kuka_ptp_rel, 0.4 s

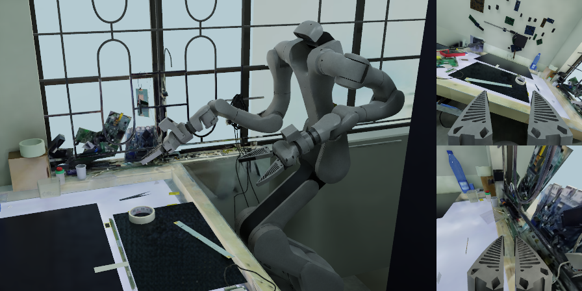R joints -74 -1 0 -121 23 -60 -34, 613 -291 44, 77 -24 -59, -31 -95 -1, 29. L joints 141 -17 -10 -166 -17 31 -11, 353 257 173, 92 -1 -38, 12 -94 32, 119. Camera 955 1633 814, -31 -89 -34, -94 33 0

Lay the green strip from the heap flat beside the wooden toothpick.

R: PTP_REL {A1 -1.21, A2 -1.48, A3 1.21, A4 -1.08, A5 0.60, A6 -0.08, A7 1.52}
R: GRIP(30.0)
L: GRIP(118.6)
